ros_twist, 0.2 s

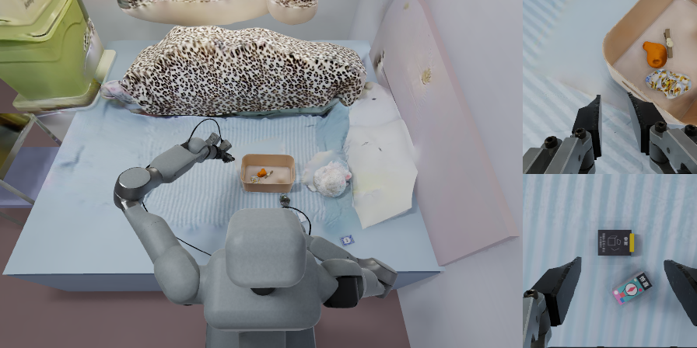R 317 -87 108, 33 8 -94, 16 -99 -3, 70. L 681 149 187, 39 -40 -83, -72 -69 0, 22. Camera -133 11 1383, 51 -1 -86, 0 -100 1

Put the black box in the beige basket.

right_twist: {linear: {x: -0.007, y: 0.020, z: -0.084}, angular: {x: -0.08, y: 0.07, z: 0.02}}
right_gripper: {position: 0.069}
left_twist: {linear: {x: 0.002, y: 0.028, z: 0.009}, angular: {x: 0.00, y: 0.00, z: 0.00}}
left_gripper: {position: 0.023}
